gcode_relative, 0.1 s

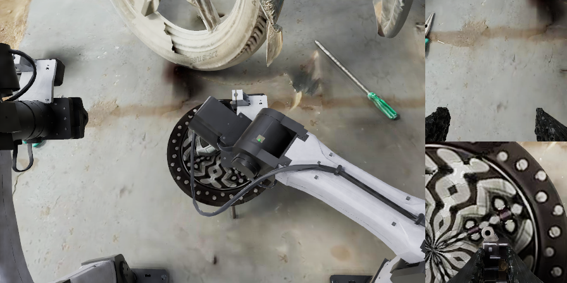R 262 -4 199, 44 0 -90, 2 -100 1, 18. L 274 326 304, 48 1 -88, 2 -100 0, 67. Camera -2 6 854, 38 9 -92, 3 -100 -8

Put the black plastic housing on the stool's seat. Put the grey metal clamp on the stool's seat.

T1 G91 G1 X0.0 Y0.0 Z0.0 A0.0 B0.0 C0.0 S41.4
T2 G91 G1 X0.0 Y0.0 Z0.0 A0.0 B0.0 C0.0 S67.1
